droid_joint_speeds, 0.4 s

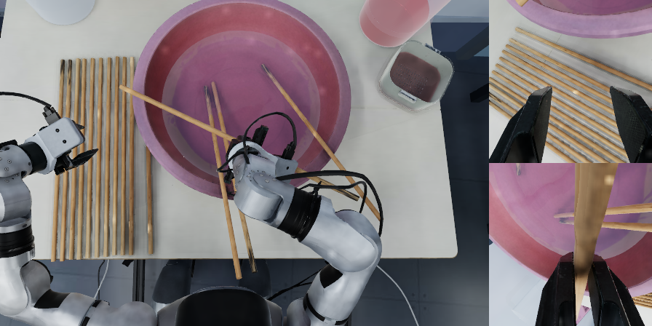R joints -139 -41 93 7 -90 -78 -10, 331 -34 230, 54 5 -84, -80 33 -50, 8. L joints -65 84 -27 17 -26 32 -77, 337 259 215, 49 -44 -75, -82 -52 -24, 46. Camera 155 4 859, 21 -7 -97, -1 -100 7

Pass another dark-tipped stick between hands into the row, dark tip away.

[-0.23, 0.16, 0.38, -0.12, -0.44, 0.67, -0.53, 1.00, -0.07, -0.12, 0.05, -0.30, 0.02, -0.52, -0.10, 0.45]
